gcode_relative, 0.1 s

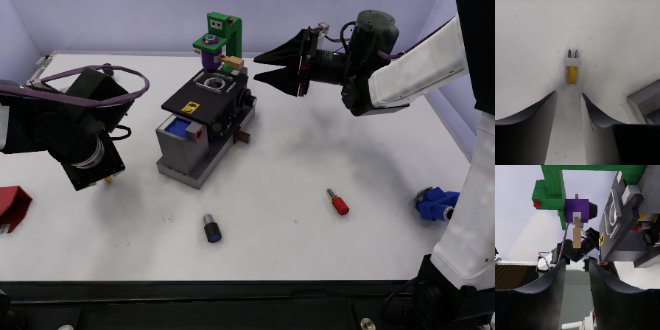R 387 -74 200, 25 97 2, 1 1 -100, 32. L 262 230 51, 56 33 -76, 53 -85 2, 33. Camera -85 -25 483, 64 -4 -76, -3 -100 3

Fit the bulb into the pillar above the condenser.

T1 G91 G1 X0.0 Y0.0 Z0.0 A0.0 B0.0 C0.0 S32.3
T2 G91 G1 X1.6 Y1.0 Z-2.1 A-0.1 B-0.1 C0.0 S34.0
